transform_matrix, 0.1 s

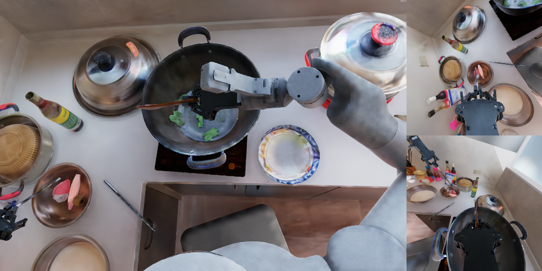R 422 -40 323, 41 83 -37, 91 -34 24, 7. L 321 413 309, 55 -8 -83, -64 -68 -36, 6. Camera 138 -55 873, 33 1 -94, -31 -94 -12
right matrix: -0.077 0.908 0.413 0.422 0.438 -0.341 0.832 -0.040 0.896 0.245 -0.372 0.323; gripper: 0.007
left matrix: 0.531 -0.642 0.553 0.321 -0.733 -0.676 -0.081 0.413 0.425 -0.362 -0.829 0.309; gripper: 0.006

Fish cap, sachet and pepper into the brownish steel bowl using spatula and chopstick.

right matrix: -0.065 0.894 0.442 0.419 0.465 -0.365 0.807 -0.057 0.883 0.258 -0.392 0.321; gripper: 0.000
left matrix: 0.530 -0.643 0.554 0.321 -0.733 -0.675 -0.082 0.413 0.426 -0.362 -0.829 0.309; gripper: 0.000
